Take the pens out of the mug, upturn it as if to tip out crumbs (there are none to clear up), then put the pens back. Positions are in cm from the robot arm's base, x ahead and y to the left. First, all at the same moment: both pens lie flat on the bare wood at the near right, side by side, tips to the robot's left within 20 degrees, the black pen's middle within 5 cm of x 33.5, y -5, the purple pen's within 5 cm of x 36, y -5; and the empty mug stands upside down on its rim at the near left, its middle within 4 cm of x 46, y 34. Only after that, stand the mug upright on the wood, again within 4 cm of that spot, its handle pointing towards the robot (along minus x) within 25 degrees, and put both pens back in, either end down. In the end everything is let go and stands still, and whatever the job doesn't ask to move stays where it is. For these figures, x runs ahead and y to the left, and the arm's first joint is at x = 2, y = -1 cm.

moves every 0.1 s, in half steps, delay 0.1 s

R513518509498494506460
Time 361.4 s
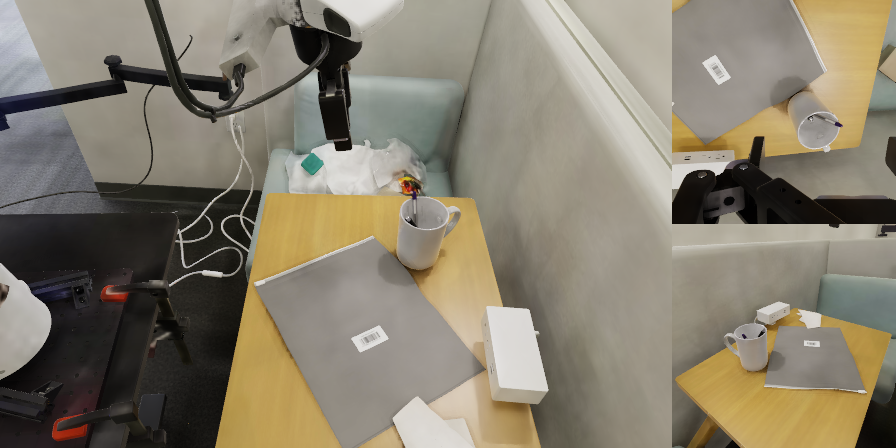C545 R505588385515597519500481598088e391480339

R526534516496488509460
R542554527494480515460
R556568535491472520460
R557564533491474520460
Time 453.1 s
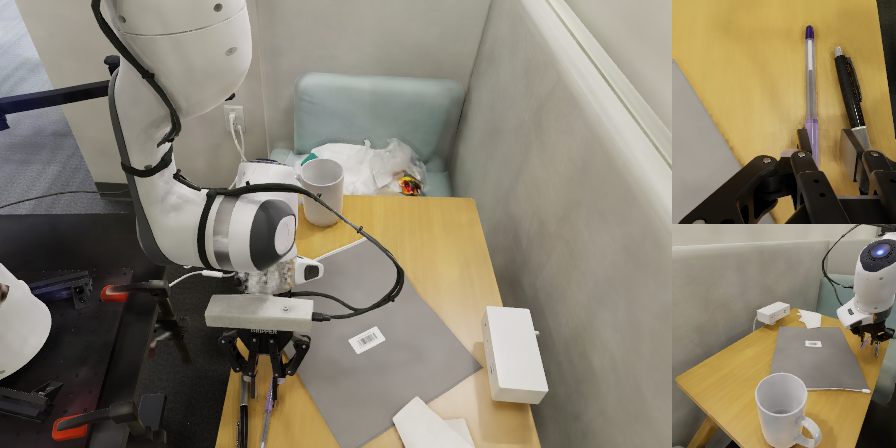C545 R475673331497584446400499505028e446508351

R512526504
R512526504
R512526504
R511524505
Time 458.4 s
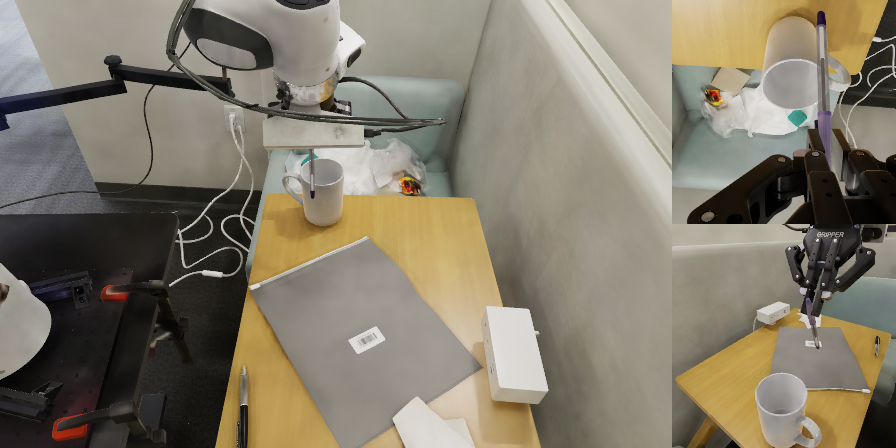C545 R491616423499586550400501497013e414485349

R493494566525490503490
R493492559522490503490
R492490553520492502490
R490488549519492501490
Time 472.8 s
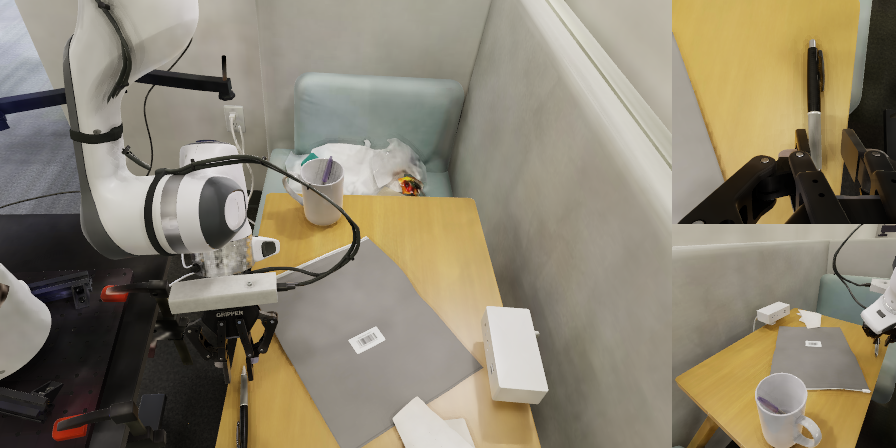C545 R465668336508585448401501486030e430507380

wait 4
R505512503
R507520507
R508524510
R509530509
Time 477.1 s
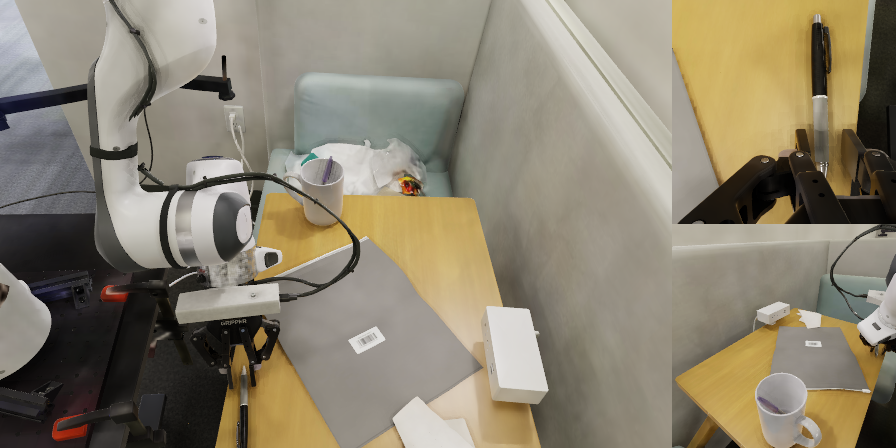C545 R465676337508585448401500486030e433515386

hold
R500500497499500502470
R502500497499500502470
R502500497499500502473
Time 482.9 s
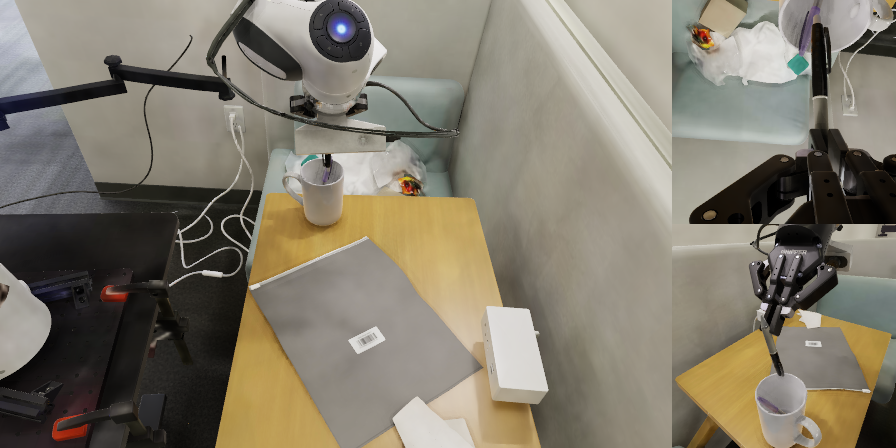C545 R497618439494574567400499491010e422491359

R498496496
R498496496
R498496496
R497496498
R497496498
R495496497
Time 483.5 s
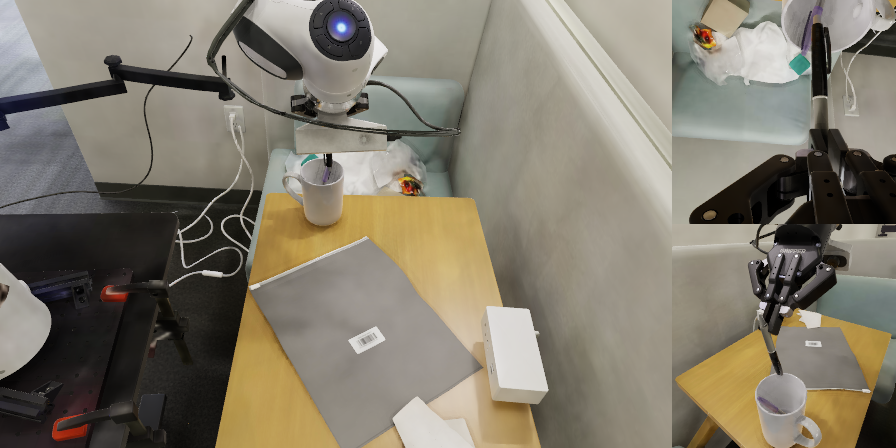C545 R498617439494574567400500492010e422491359

R495498497
R495500497
R493500495
R495502497
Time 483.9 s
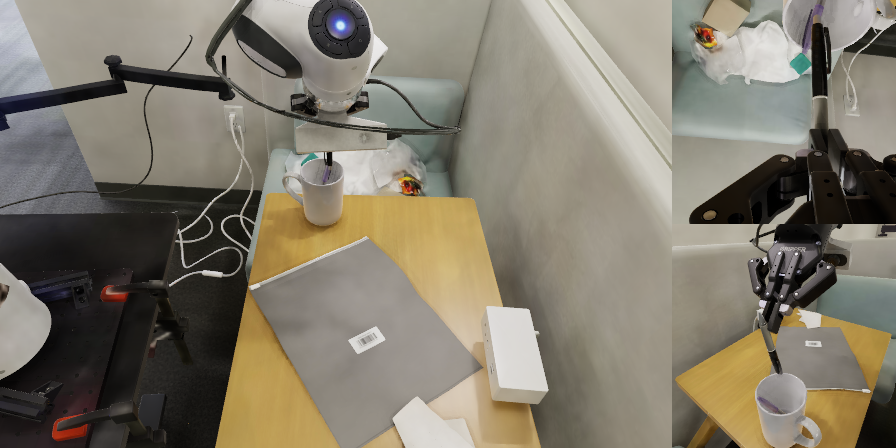C545 R498617439495574567400500492010e422491359

R497500498
hold
hold
hold
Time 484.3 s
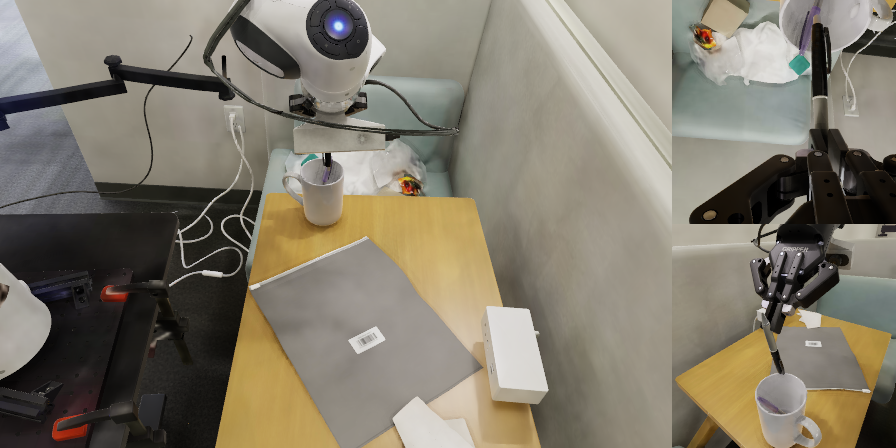C545 R497617438494574567400500492010e422491359

R499522502
R499542502
R502572501
R503596502
R508586503
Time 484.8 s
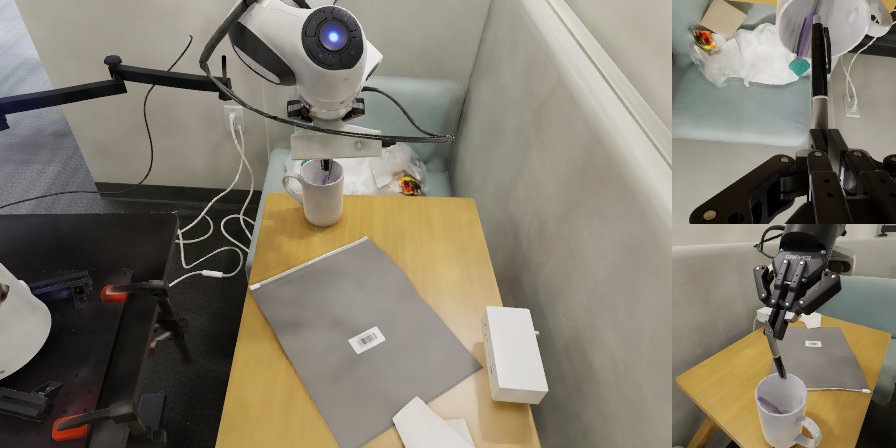C545 R496621438495574567400500493010e423492360

R511592505
R517586510
R521576512
R524574512
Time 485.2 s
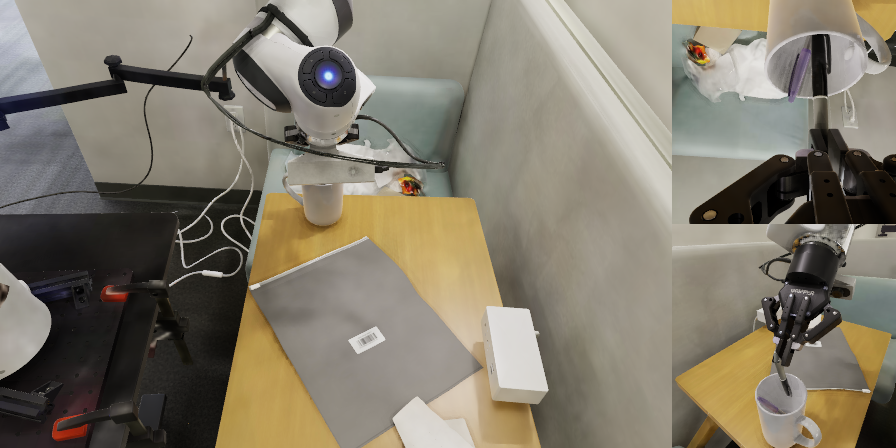C545 R494633437494574567400499492010e428496364

R524566512
R524560512
R522548513
R522542513
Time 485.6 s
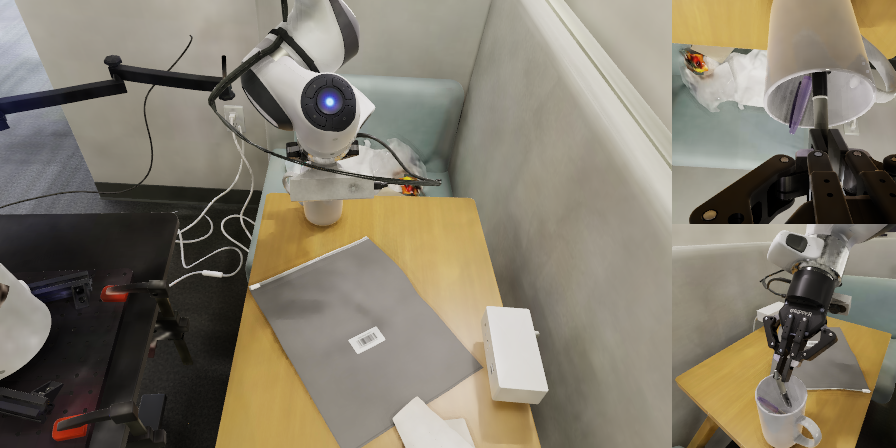C545 R494641437494575566400499492010e432500367

R521536512
R519534511
R519530511
R519532511
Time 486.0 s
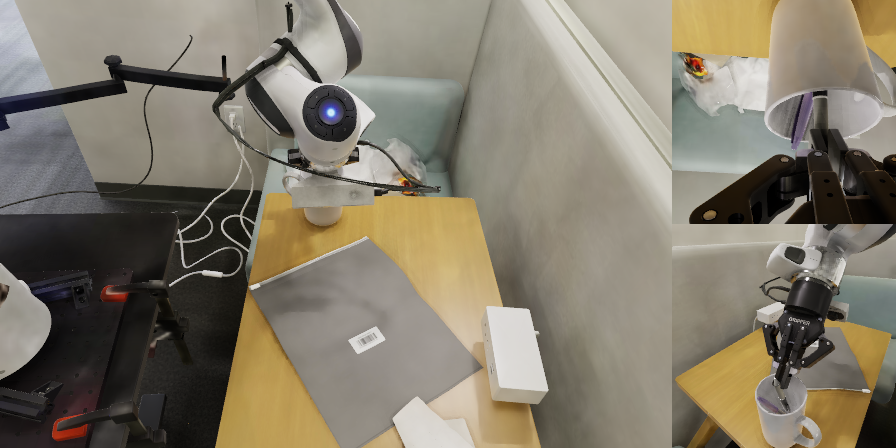C545 R495644437494575566400499492010e434503368

R519532511
R517530510
R519526508
R519520508
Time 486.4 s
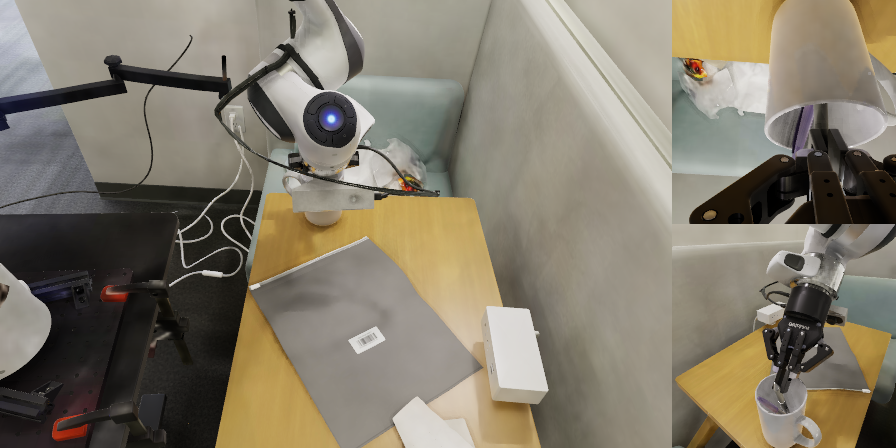C545 R495646437494575566400499492010e436504369

R517516510503500500515
R517514510503500500515
R517514510503498500515
R514514508501498498507
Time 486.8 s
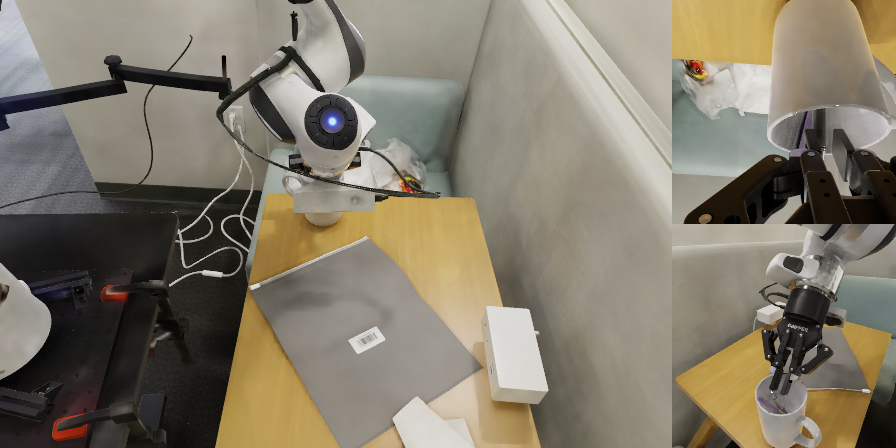C545 R496647438494574567400500492021e436505369

R508512506
R502506504
hold
hold
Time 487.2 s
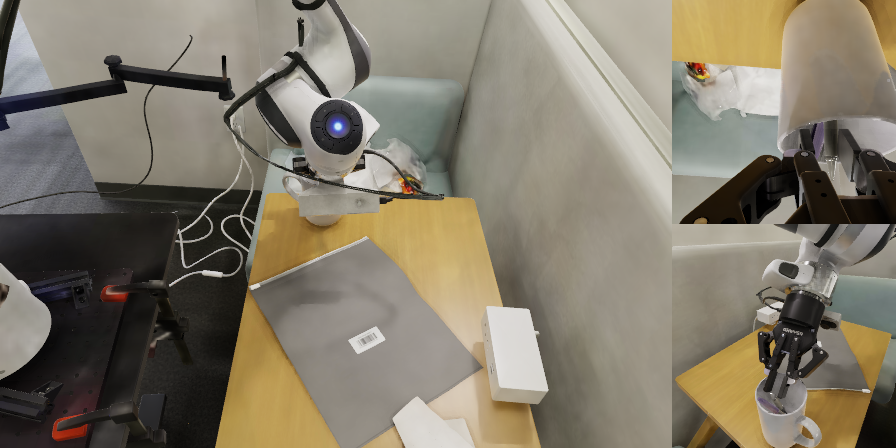C545 R497649438494574567400500492025e438507370

R498494499
R498496499
R498496499
R497496498
R497496498
R497496498
R497496498
R497496498
R497496498
R497496498
R497496498
R497496498
R497498498
R497498498
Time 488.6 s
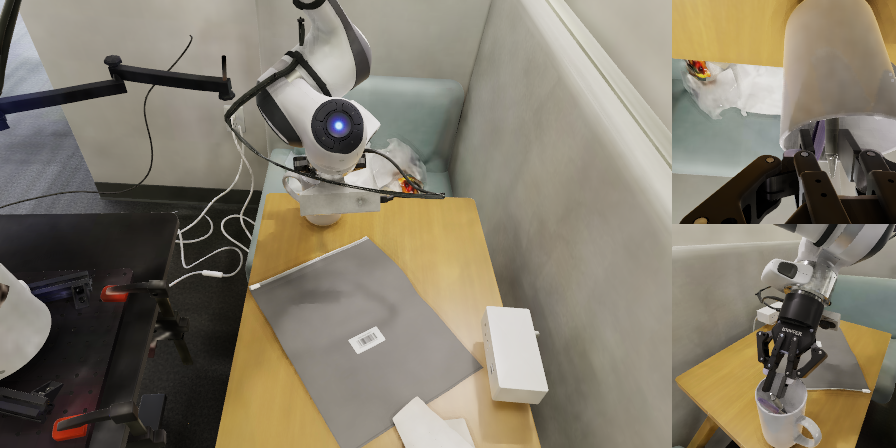C545 R497649439495574567400500491025e438507370

R497500498
hold
R499488494
R500474490
R501456481
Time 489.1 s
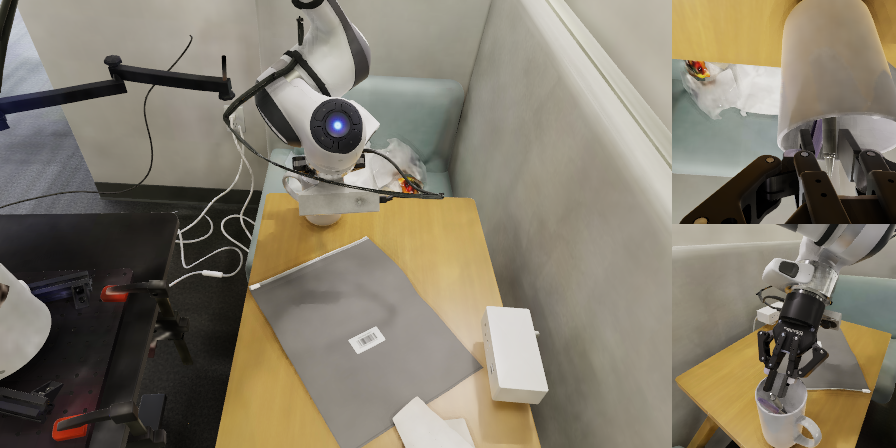C545 R497648438495574567400500492025e437506369

R500442473
R501432454
R499428438
R500426424498500506526
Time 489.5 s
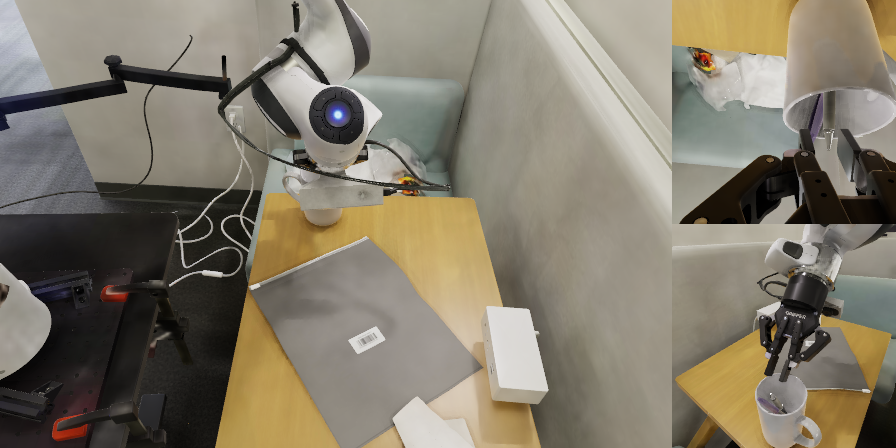C545 R498641435496574567400502491025e434502366

R497428414498502506526
R496436419498502506523
R494444429498502506515
R492462455498500506506
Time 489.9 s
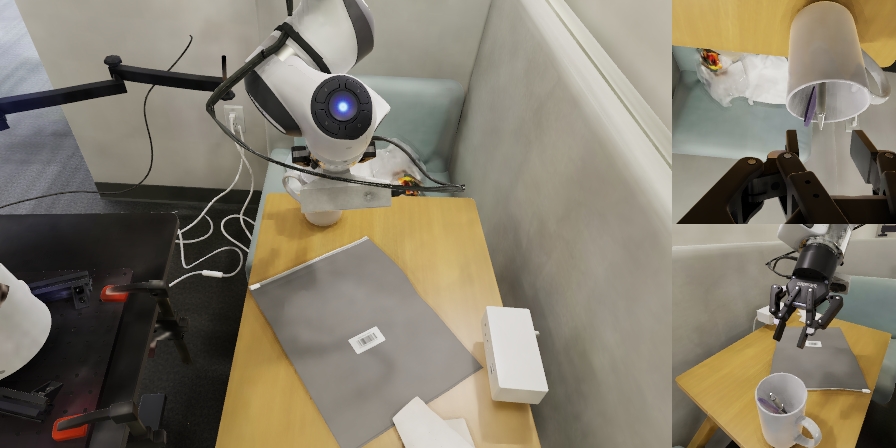C545 R500631423496573568400502491047e429495359

R492478477497500505500
R493492493497500505500
R496500499495500507500
R497502500495500507500
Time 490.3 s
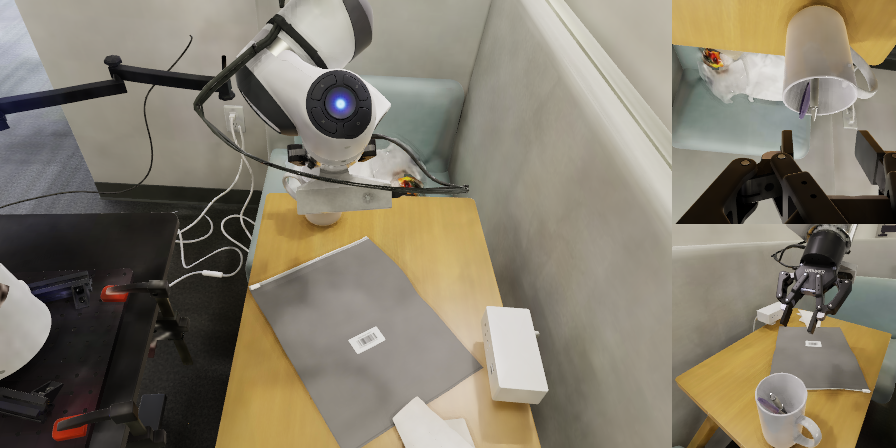C545 R499627419496573568400502491050e426492355

R499502502497500505500
hold
R505500503
R505500503
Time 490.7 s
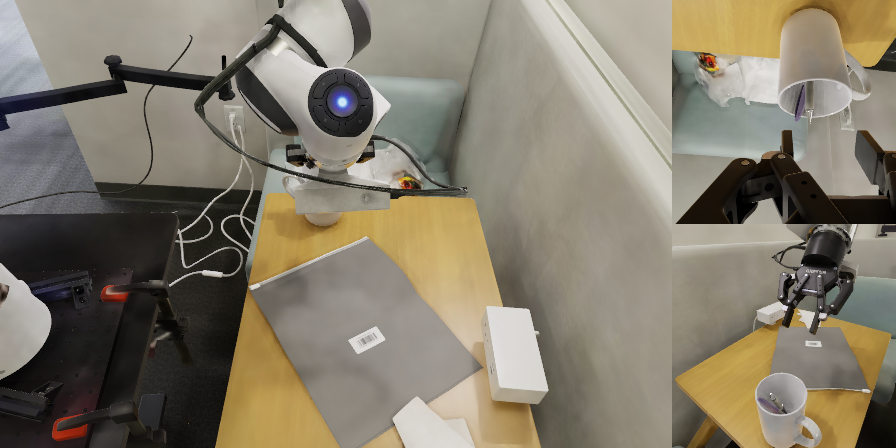C545 R498627418494574567400500491050e426492355

R507498505
R507498505
R505500503
hold
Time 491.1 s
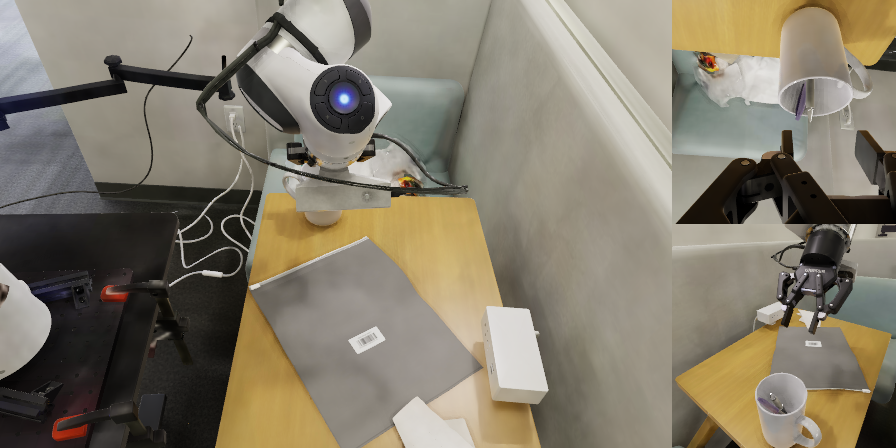C545 R498627419494574567400500491050e426492355

R501504498
R501504498
R501504498
hold
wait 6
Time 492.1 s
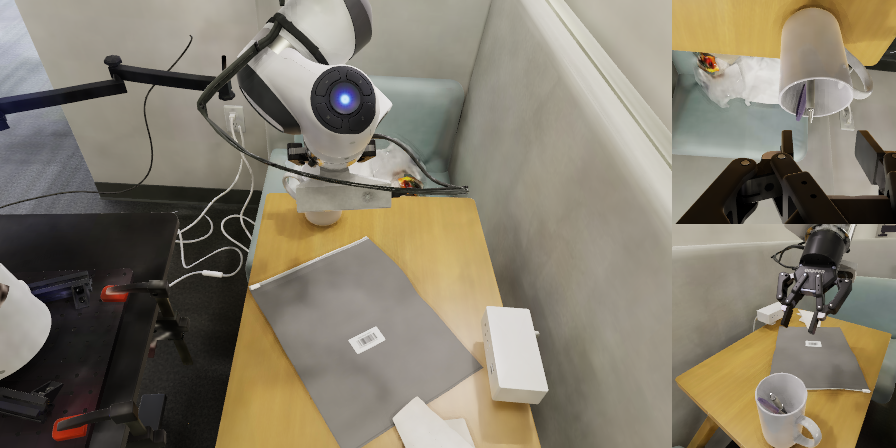C545 R498627419494574567400500491050e426492355

hold
hold
hold
hold
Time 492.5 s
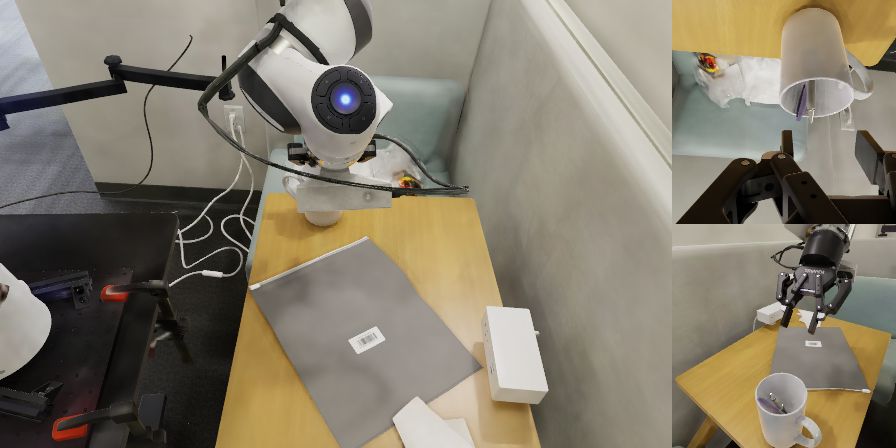C545 R499627419494574567400500491050e426492356

hold
hold
hold
hold
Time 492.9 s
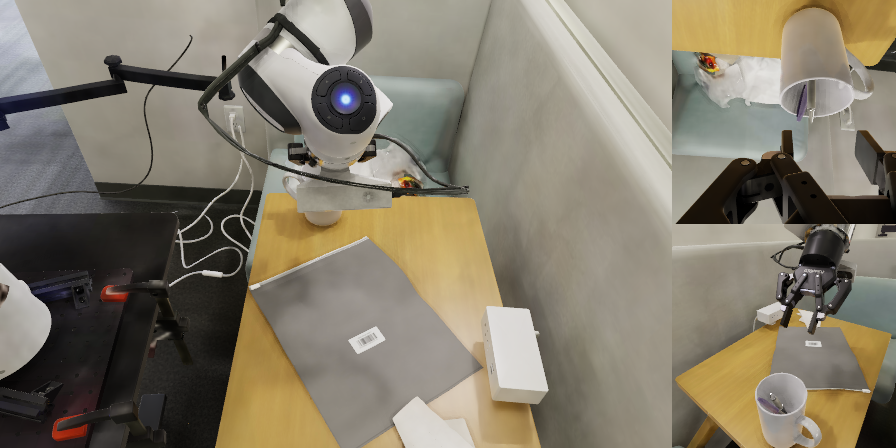C545 R499627419494574567400500491050e426492356

hold
hold
hold
hold
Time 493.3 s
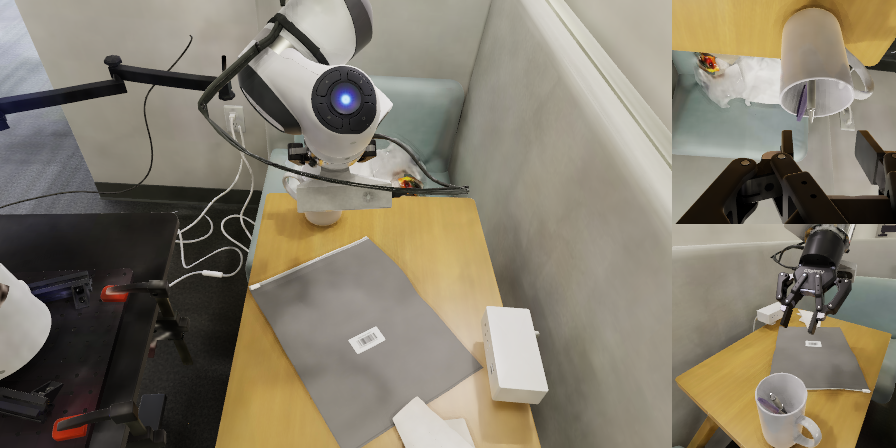C545 R499627419494574567400500491050e426492356

done
